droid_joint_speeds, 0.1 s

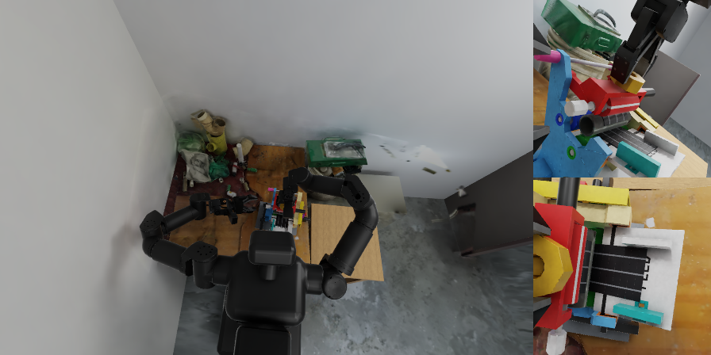R joints 62 -153 -52 -104 -4 -24 57, 382 -65 248, -2 0 -100, -5 100 0, 55. L joints -52 70 -84 -106 -4 -30 -3, 381 96 226, 30 -91 -28, -57 6 -82, 63. Camera -85 14 1424, 47 2 -88, 9 -100 2

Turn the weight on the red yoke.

[-0.08, 0.11, -0.02, -0.55, -0.85, 1.76, 0.05, 0.50, 0.00, 0.00, 0.00, 0.00, 0.00, 0.00, 0.00, 0.40]
